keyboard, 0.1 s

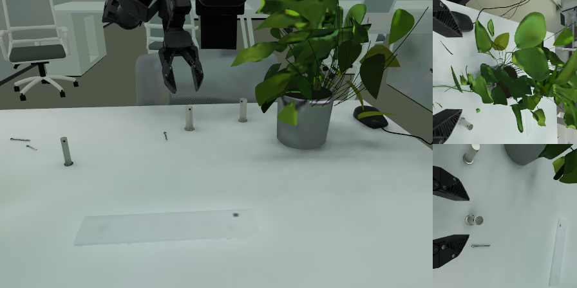R -86 284 930, 21 78 -59, -94 0 -33, 57. L 266 171 1039, -8 58 -81, -100 -2 9, 108. Camera 383, 0 43 90, 100 0 0

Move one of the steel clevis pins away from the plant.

R> f1 x3
